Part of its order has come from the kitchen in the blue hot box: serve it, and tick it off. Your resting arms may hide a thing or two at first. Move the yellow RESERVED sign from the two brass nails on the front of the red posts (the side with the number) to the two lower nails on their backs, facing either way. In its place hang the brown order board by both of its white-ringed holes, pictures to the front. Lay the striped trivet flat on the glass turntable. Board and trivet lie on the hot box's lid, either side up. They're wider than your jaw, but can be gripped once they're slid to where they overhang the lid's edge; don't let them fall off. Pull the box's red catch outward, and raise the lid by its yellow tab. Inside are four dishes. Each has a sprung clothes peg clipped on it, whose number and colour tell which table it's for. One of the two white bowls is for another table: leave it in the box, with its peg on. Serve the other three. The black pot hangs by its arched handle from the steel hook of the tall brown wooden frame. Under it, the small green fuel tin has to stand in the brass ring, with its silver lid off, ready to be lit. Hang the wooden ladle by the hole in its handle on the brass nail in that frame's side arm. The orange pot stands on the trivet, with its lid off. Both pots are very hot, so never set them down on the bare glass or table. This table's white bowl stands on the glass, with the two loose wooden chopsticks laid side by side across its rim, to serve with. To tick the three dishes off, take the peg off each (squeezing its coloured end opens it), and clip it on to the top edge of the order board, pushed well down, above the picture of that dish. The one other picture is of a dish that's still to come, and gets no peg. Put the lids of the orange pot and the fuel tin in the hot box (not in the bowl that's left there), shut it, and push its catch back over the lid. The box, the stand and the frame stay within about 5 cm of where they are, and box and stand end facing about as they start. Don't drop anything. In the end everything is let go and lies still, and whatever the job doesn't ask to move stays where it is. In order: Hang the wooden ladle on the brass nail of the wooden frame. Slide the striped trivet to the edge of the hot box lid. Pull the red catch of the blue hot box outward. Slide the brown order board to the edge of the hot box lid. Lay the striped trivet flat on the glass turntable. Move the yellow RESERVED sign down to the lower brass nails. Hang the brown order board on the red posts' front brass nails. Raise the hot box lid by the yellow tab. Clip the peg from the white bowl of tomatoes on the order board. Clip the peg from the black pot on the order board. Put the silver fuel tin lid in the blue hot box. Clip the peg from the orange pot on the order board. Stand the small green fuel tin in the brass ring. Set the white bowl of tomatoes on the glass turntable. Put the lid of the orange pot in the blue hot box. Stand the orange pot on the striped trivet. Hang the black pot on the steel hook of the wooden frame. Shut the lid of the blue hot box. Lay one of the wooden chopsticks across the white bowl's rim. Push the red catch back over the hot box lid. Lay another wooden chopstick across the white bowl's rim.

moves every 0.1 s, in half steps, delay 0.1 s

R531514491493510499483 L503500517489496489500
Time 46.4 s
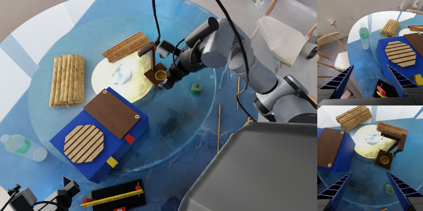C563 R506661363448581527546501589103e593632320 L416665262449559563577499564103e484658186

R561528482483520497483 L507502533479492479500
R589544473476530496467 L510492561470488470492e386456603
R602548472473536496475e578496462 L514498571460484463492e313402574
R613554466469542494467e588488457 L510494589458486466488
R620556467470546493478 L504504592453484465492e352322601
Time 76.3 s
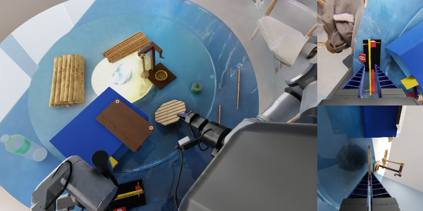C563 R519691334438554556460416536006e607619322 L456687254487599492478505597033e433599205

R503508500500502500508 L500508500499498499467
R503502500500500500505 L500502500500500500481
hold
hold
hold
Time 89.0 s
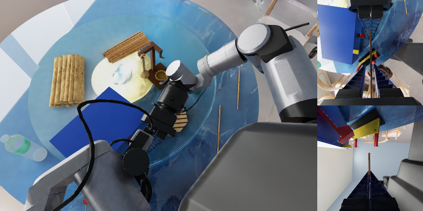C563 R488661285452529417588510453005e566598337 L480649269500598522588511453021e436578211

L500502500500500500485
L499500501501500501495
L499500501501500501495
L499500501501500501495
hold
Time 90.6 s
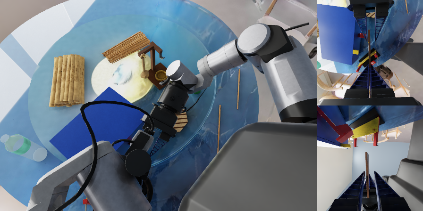C563 R489660285453528416588509454029e566598337 L480649269500597522588511453005e436578212

R497504506
R497504506
hold
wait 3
R510494521
R523486542
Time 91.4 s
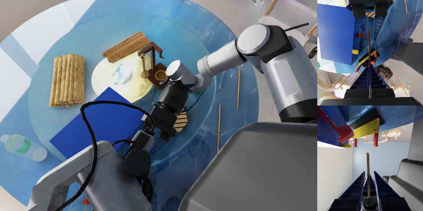C563 R489660286453528416588510454029e567598337 L481649269500598522588511453005e436578212

R523488545
R516494535504502499500
R509508520508502497500 L499500493496476499495
R501516510511504494500 L496502484493454496495
R496536496518506490508 L494502477490434496495
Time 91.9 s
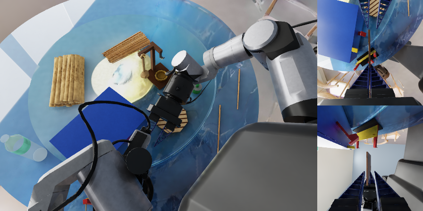C563 R493661294452534419587510452029e569595338 L480649268498598520595508469005e436578212

R491550489524506487508 L493504473487418496495
R491546483520506489508 L493506473489414497495
R493540487517506491500 L490510470489412497495
R497522494510502496500 L487520467489414500495e500510506
L483526469489414503495e497514503
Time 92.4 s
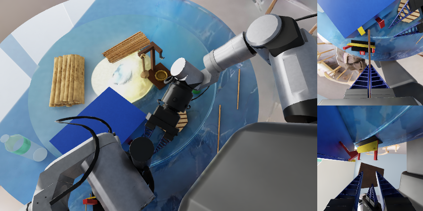C563 R491672291452551429586511450040e570592338 L478652260492600505587505549005e437577214

L483538466489412503495
L479546465489412506495
L476552465489414506495
L473556465489414509495
L467564462494414511495
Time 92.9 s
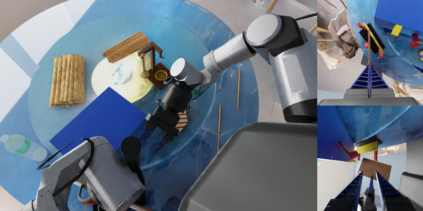C563 R491672291452551429586511450040e569592338 L473663252490599487521515597005e435582213

L465568462499416516495
L460564469511448523495
L458556480524482530495
L473550493518498521495
L487548504511502511495e499542499
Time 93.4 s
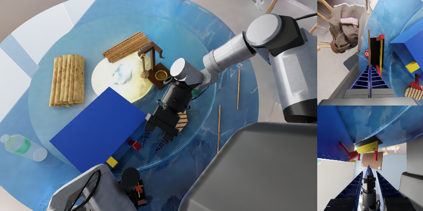C563 R491672291452551429586511450040e569592338 L463679247476597495478500598005e433588208

L494544511507500504495e500542503
L501540507
L499522507
L500506500
hold
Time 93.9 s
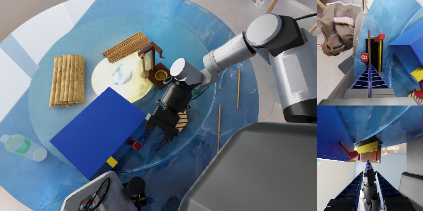C563 R491672291452551429586511450040e569592338 L462686249474597498478497597005e433594209

hold
L499502504497502500495
L499504510493500499495
L496506516490500499495
L493504518490500499495
L493504521492500500495
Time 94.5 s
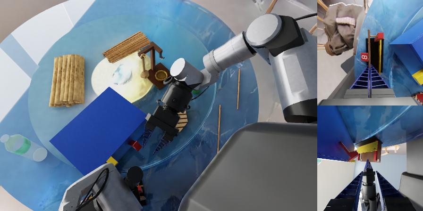C563 R491672291452551429586511450040e569592338 L462687251476597490478505598005e435595212

L492506528
L494504520
L497502508
hold
hold
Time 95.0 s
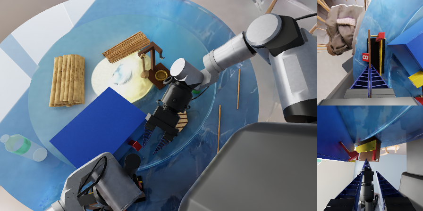C563 R491672291452551429586511450040e569592338 L461688254476596489478506597005e436596215

hold
hold
hold
hold
hold
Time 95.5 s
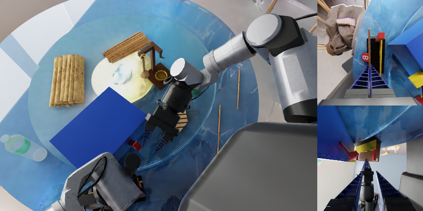C563 R491672292452551429586511450040e569592338 L461688254476596489478506597005e436596215

hold
hold
hold
hold
hold
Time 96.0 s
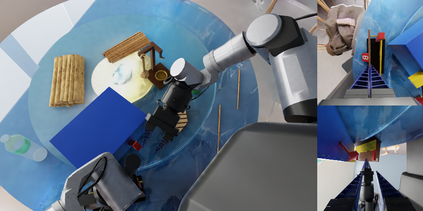C563 R491672291452551429586511450040e569592338 L461688254476596489478505597005e436596215

hold
hold
hold
hold
hold
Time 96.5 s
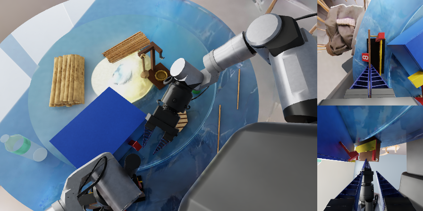C563 R491672292452551429586511450040e569592338 L461688254476596489478505597005e436596215

hold
hold
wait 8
L500498497501500501495
L500494494506500503495
L500494494
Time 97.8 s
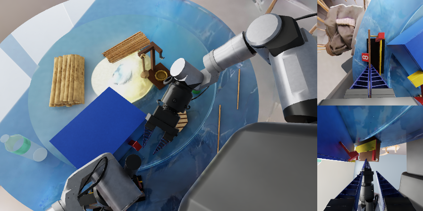C563 R491672291452551429586511450040e569592338 L461688254475596491478504598005e436595215

L503498494
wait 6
L497502500
hold
L496502504
L497502506497500500495
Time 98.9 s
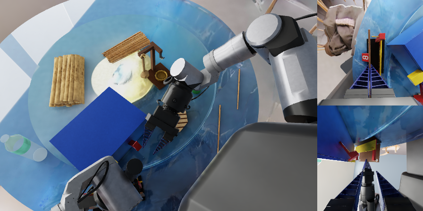C563 R491672291452551429586511450040e569592338 L461687254474596492478503598005e436595214

L499504507
L499504507
L499504510499500499495
L500500500
hold
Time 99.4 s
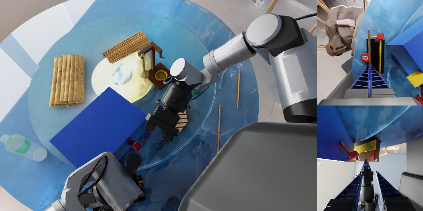C563 R491672291452551429586511450040e569592338 L460687255475596490478505598005e436595216

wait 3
L501500501
L501498501
hold
hold
L500498503
L500500506
L499500507
L497500506
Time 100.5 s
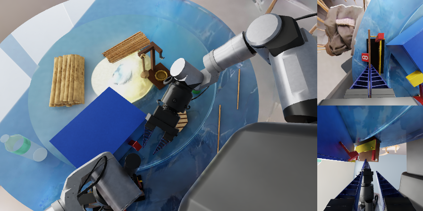C563 R491672291452551429586511450040e569592338 L461687255475596490478505597005e436595215

L499500507
L497500508
L497500508
L499500507
L500500506
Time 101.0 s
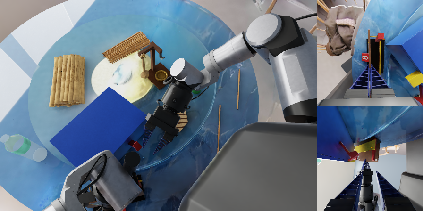C563 R491672291452551429586511450040e569592338 L460687255475596490478505597005e436595216

L500500506
L500500506
L500500506
L500500506
L500500506
L500500506
L499498504
L497498506
L499496507
L499496507
L499498507
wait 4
L500500503499500501495
L500502506
